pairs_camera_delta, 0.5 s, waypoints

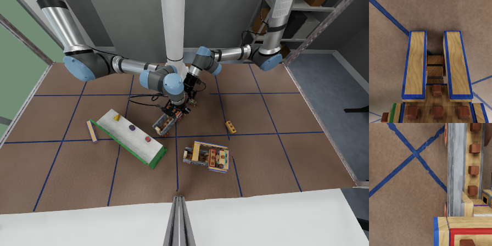R -19 -79 736, 8 25 96, -81 -55 21, 27. L -24 -158 762, -45 81 39, 81 55 -21, 87. Camera 809, 5 -42 -91

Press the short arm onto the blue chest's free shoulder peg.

R: position x=+0 y=+1 z=+0 rotation rx=-0.1 ry=-0.4 rz=-0.1 grip=+3 | L: position x=+1 y=+1 z=-2 rotation rx=-0.1 ry=-0.2 rz=-0.7 grip=+1
